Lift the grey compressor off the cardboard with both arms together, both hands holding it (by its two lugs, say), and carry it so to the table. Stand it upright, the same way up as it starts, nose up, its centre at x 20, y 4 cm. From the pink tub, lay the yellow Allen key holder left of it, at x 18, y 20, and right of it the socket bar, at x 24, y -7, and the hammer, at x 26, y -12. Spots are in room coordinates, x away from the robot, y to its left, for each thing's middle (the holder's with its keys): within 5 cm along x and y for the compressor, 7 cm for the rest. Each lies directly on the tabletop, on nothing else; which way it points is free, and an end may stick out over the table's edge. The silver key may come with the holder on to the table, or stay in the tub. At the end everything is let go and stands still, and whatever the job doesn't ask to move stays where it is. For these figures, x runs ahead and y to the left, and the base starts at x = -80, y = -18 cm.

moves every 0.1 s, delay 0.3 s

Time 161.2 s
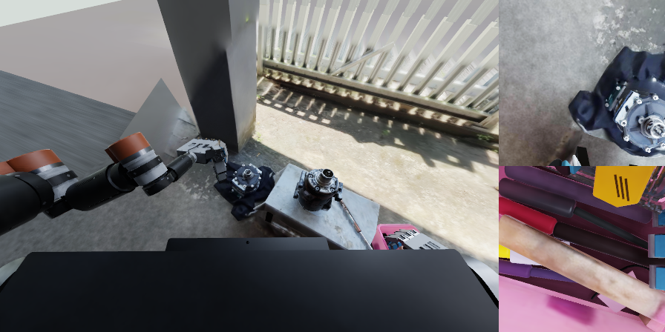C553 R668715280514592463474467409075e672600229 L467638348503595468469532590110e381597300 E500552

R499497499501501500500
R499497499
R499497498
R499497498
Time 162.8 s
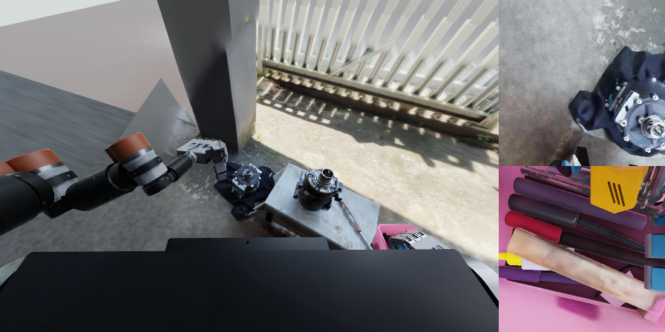C553 R666709277512594467470472409072e675595224 L467638348503595468469532590110e381597300 E500552

hold
hold
R500500500502501500500
R500501499504502500500
R499502497505503500500
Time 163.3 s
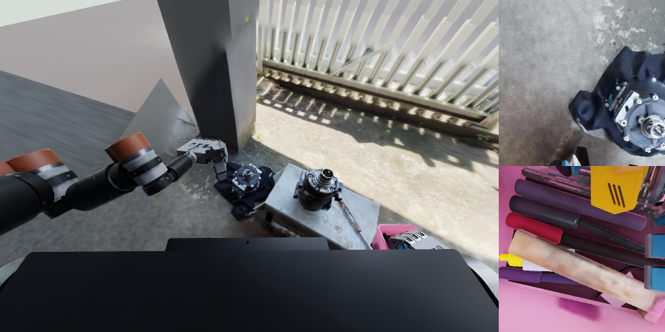C553 R666709277512594467470472409072e675595223 L467638348503595468469532590110e381597300 E500552

R498502497507503500500
R498502497507503500500
R499502496507504500500
R499502496507503500500
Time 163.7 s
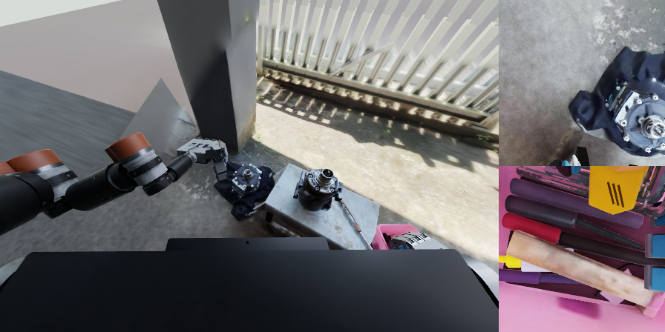C553 R666709276511596473468478408072e673597221 L467638348503595468469532590110e381597300 E500552

R499502497507502500500
R500502498506502500500
R500502497505501499500
R500501498505501499500
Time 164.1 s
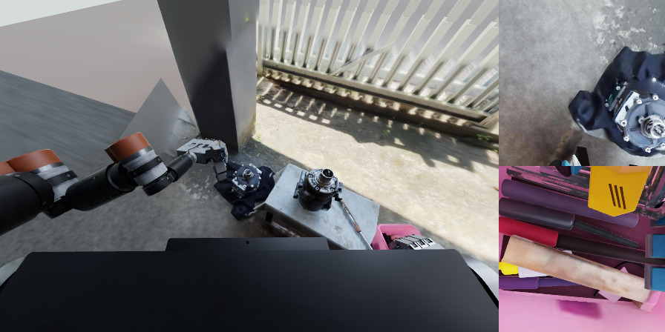C553 R665709275510598483464488408072e669602218 L467638348503595468469532590110e381597300 E500552

R500501498505501499500
R500501498505500499500
R500502498504500499500
R501502499503499499500
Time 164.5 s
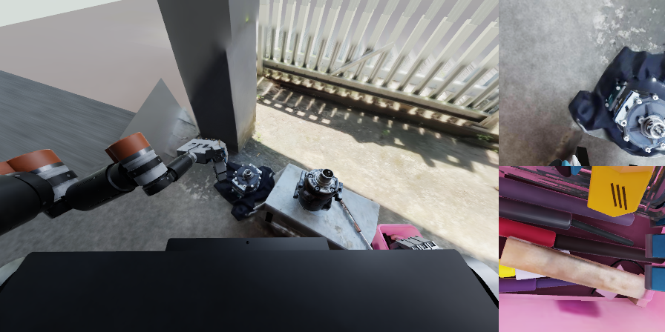C553 R665710274510599491463495407072e665608217 L467638348503595468469532590110e381597300 E500552

R501502500503499499500
R501502501504499499500
R500502501503498499500
R501503501502498498500
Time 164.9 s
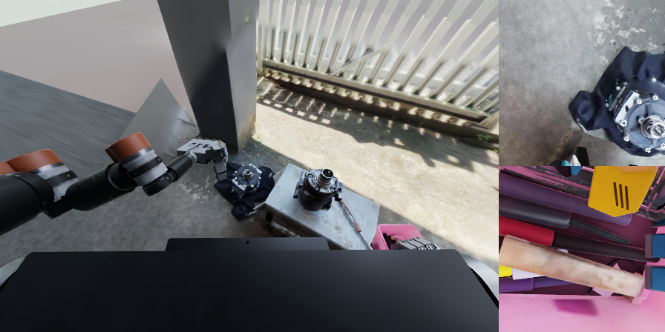C553 R665710274511599496464501407072e660613217 L467638348503595468469532590110e381597300 E500552

R501503501502498498500e478521512
R500503501502498498500e480518512
R499504500502497498500e491513508
R500503501e498508506
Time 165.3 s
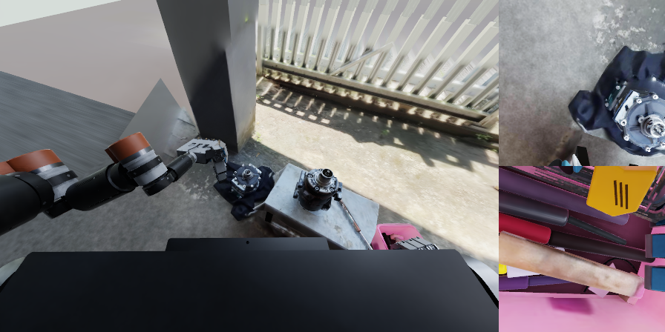C553 R665710274511599500466504406072e655618220 L467638348503595468469532590110e381597300 E500552

R502502503
R500500500500500500500 B500500500
R500500500500500500500
R501499496
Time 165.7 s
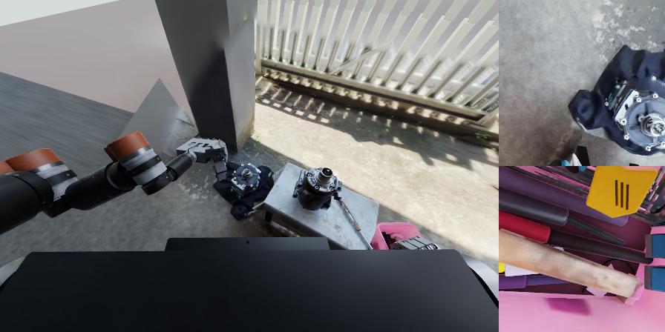C553 R665710275511599502469505405071e651622223 L467637348503595468469532590110e381597301 E500552

R501497495
R500498497
R500498498
hold
